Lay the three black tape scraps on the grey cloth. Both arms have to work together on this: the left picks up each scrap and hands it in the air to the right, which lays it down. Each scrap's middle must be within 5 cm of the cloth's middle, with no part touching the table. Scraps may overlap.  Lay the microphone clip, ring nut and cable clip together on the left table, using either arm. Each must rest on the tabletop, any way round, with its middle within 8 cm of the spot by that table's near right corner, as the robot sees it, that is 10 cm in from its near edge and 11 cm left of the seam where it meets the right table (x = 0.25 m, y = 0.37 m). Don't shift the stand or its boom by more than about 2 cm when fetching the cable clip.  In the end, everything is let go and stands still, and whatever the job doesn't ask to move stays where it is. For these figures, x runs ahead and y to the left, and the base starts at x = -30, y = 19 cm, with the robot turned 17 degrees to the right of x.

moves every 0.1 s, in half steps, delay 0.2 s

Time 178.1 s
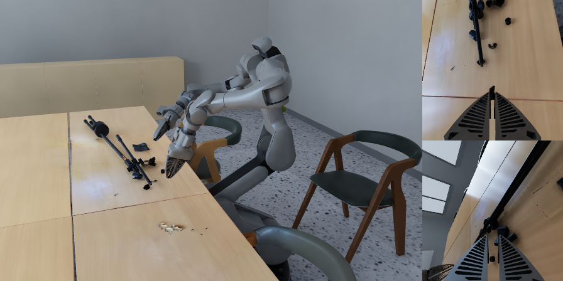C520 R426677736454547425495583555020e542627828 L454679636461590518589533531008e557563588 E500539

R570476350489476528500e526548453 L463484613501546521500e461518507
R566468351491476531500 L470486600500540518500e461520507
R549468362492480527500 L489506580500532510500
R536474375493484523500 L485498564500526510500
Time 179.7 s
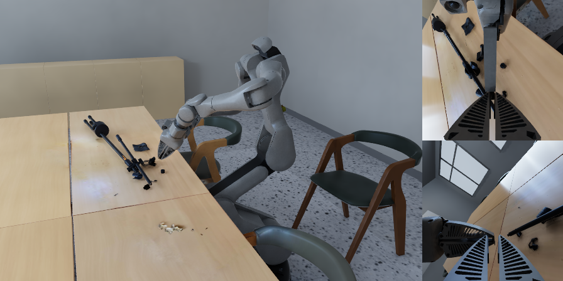C520 R443673673464525410455580540020e542647802 L441672672455580540583554485008e543565591 E500539

R505506497502498500495
R508502494
R505502495
R505502495
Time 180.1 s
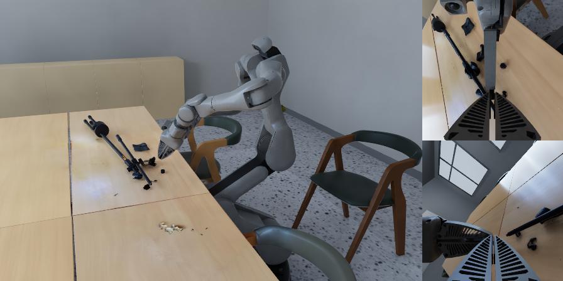C520 R443674674464526410455579541003e542647802 L441672672455580540583554485008e543565591 E500539

R505500497
R505500497
R505502497
R505502497
R505500497
R505500497
R505502497
R505502497
R505500497 L500500502502500500518
R505500497 L500500502502500500518
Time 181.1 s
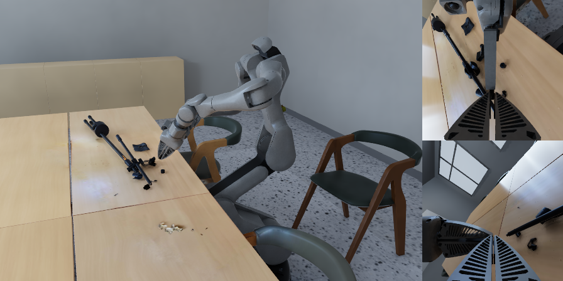C520 R443674673464526410455579541003e541647802 L441672672455580540583554485007e543565591 E500539

R502500499 L500500500500500500512
hold
hold
hold
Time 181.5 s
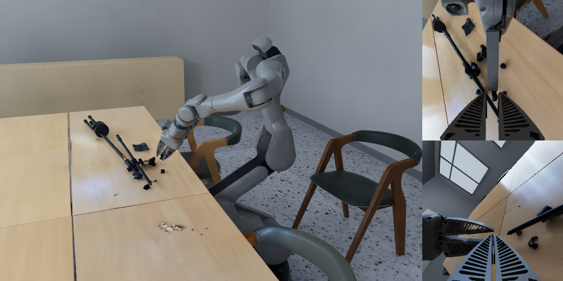C520 R444674673465526410455579541003e541648802 L441672673455580540583554485024e543565591 E500539

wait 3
R502498509 L502496492
R505494515 L501494486
R507494539500502498500 L501490478
R510494556499504496500 L501488471497500497500
R490504588503510486500 L498502500489500487512
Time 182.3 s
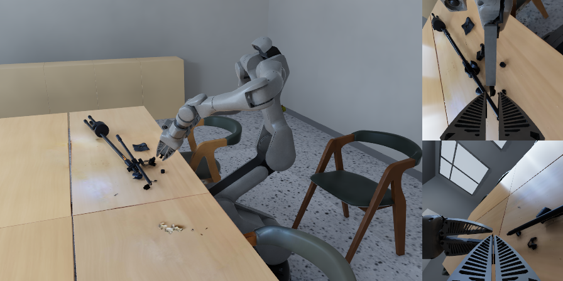C520 R444673675465526410454579541003e542647804 L442672670455580540583553485024e543565591 E500539

R470512612505516477500 L494514534482500481512
R453520629509518471500 L493528566477502476507
R448526636510520467500 L493536581474502471500
R440524640509522469500e483476529 L493538589472502469500
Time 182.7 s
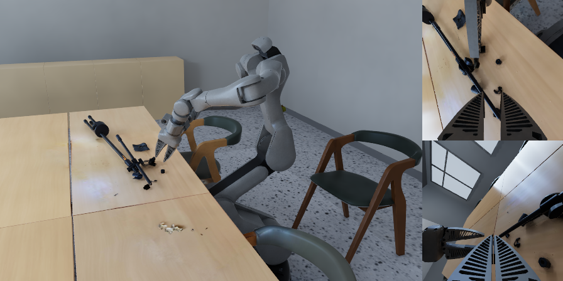C520 R438671694460531414467583545003e544642811 L441674671464588532588543481035e534562596 E500539

R442522641509522469500e476476525 L495540591472502469500
R442520641509522469500 L495542593472502471500
R436514643509522469500 L497544592474502471500
R432508642509522471500 L500546578481502477500e436528651
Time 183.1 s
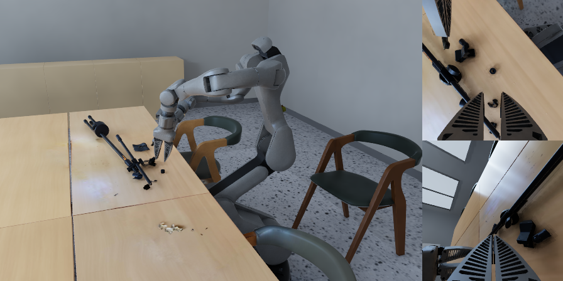C520 R427674718455543422490585552003e540638817 L440680684481597516595522476035e510559615 E500539

R429506644511522472500 L502550562484502482500
R427504643511522472500 L503556538491504488500
R428504641508522473500 L501556523497504495500
R434504632507520479500 L504544507
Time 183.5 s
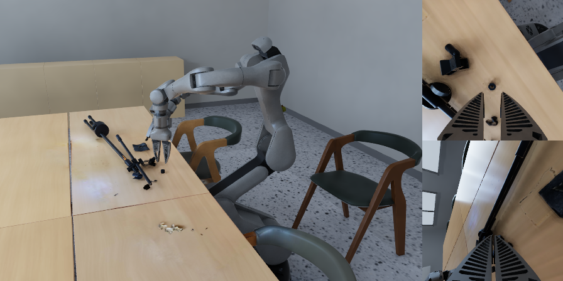C520 R413678750455559433521580557003e529628824 L439690698499600499597501474035e495564646 E500539

R438506623506518483500 L503532505
R452514602505510489500 L500516502
R460516585501506496500 L500508502e500490510
R468520564 Le500484510
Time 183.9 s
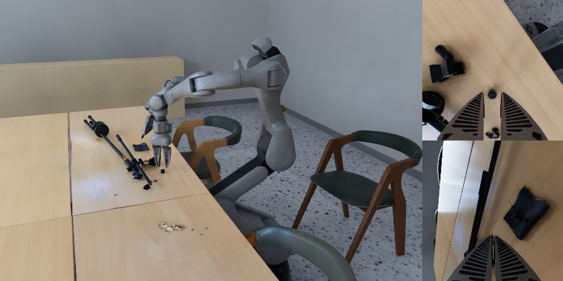C520 R403683775458570442541572557003e516620824 L440698700501600498596499474035e494568651 E500539

R478524550 L497496505
R485514529 L499496506
R488504516 L501500504
R495500505e491488502
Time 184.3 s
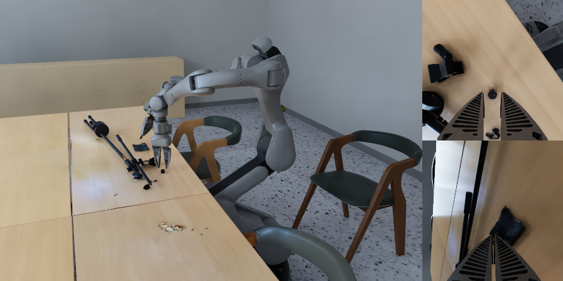C520 R398689789458571443543571556003e504617819 L439698700500600498596499473035e494567652 E500539

Re501492506
R492492506
R493494503
hold
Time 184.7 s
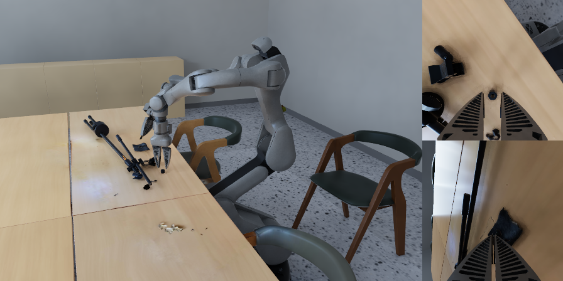C520 R398690790458570443542571556003e501615818 L440698700501600499596499473035e494567652 E500539

R501504502
R502504500
hold
hold
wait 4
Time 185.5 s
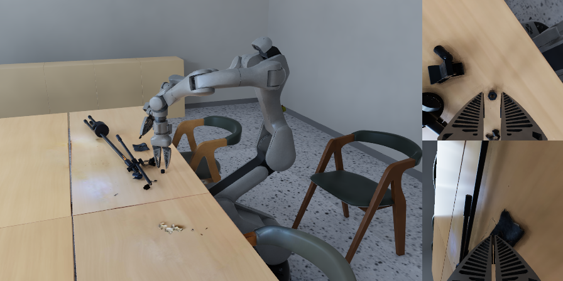C520 R397690790458570443542571556003e501615818 L440698700501600499596499473035e494567652 E500539

R498504500 L499508496
R498508501 L499518494
R499524504 L499522494
R498532501 L499522496
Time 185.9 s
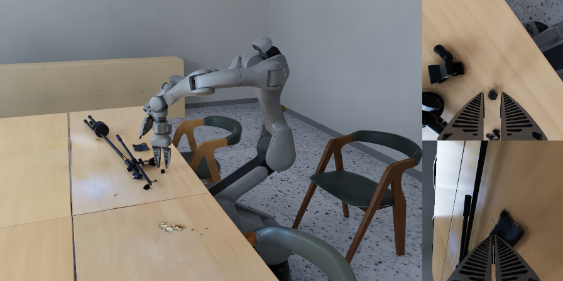C520 R397690790457570443543571556003e501615817 L439699700500600499596499473035e494568652 E500539

R497532497502500499500 L499518498
R495526495e489496493 L500514498
R497526497 L499510498
R491516504 L499508498
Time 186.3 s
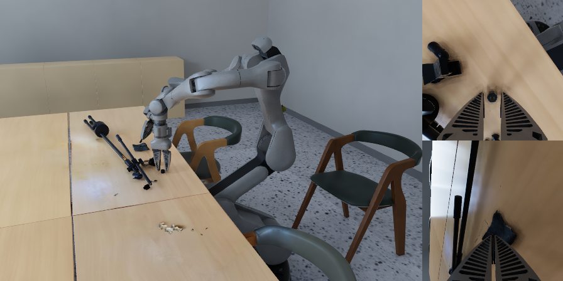C520 R398698791458571444543570556003e499616815 L440703699501600499596499473035e494570653 E500539

R493508503500500502519 L499506498
R494500499500500502519 L499506498
R496498499500500500512 L497504497500500502495e501494506
L497504497500500502495e501492506
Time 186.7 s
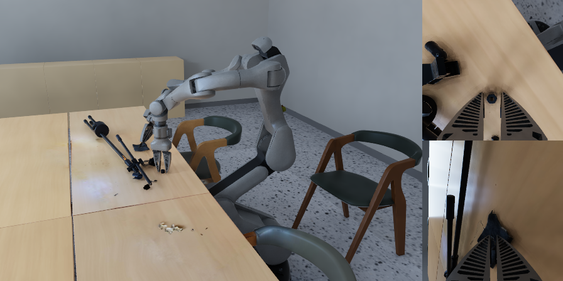C520 R397701791458571444543571556014e498616814 L440704699501600499596499473035e494571653 E500539

L498498501500500500495
L503500503500500500495
L504500501500500500495
L502500500500500500495
